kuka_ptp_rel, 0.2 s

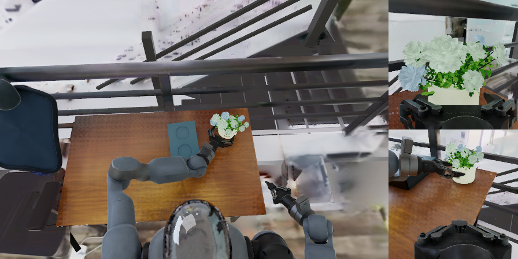R joints -118 64 74 128 27 -20 -42, 296 -335 116, 74 37 -56, 45 -89 1, 0. L joints -5 -78 81 -77 -78 -17 -33, 608 -194 55, 76 -59 -27, -61 -79 1, 103. Camera -5 2 1275, 45 -2 -89, -5 -100 -1

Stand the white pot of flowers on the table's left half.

L: PTP_REL {A1 0.79, A2 -0.60, A3 -1.23, A4 1.61, A5 0.39, A6 0.75, A7 0.99}
L: GRIP(103.1)
